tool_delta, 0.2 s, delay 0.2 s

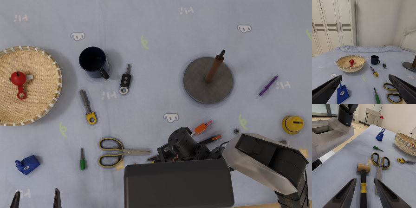R -10 945 29, -72 69 -9, -35 -26 90, 38. L -299 782 -49, -7 29 95, 100 -2 8, 94. Camera 1002, 0 97 23, 100 0 0

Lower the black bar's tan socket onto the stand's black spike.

R495498524501500499499
